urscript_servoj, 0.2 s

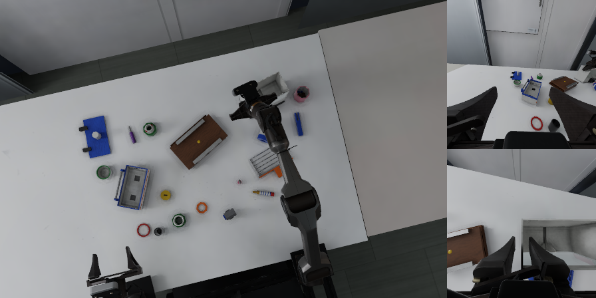R joints 10 132 -119 7 53 -11, 579 -219 116, 47 12 -87, 24 -97 0, 27. L joints -2 2 -1 3 10 -12, 191 298 204, 99 1 -13, 1 -100 5, 100. Camera 237 -64 1499, 15 -3 -99, -22 -98 0
servoj([0.1703, 2.3015, -2.0835, 0.1169, 0.9246, -0.1860]) # right
rq_move(186) # right
servoj([-0.0375, 0.0421, -0.0134, 0.0583, 0.1709, -0.2025]) # left
rq_move(0) # left

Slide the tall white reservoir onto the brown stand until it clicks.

servoj([0.1725, 2.3125, -2.0987, 0.1139, 0.9165, -0.1920]) # right
rq_move(188) # right
